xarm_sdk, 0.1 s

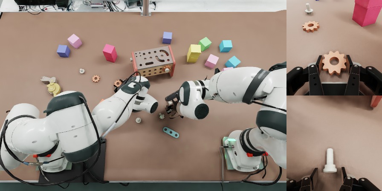R 228 -145 15, 36 22 -90, 51 -86 0, 51. L 376 195 12, 61 64 -47, 72 -69 0, 52. Camera -87 27 1040, 35 0 -94, 0 -100 0
right.set_servo_cartesian([228.3, -145.2, 15.0, -179.8, -25.3, 30.8])
right.set_gripper_position(487)
left.set_servo_cartesian([375.9, 194.7, 12.2, -179.6, -61.8, 45.8])
left.set_gripper_position(496)

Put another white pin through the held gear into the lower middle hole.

right.set_servo_cartesian([228.2, -145.1, 15.4, -179.7, -25.3, 30.8])
right.set_gripper_position(442)
left.set_servo_cartesian([375.8, 194.8, 12.2, -179.6, -61.8, 45.9])
left.set_gripper_position(103)
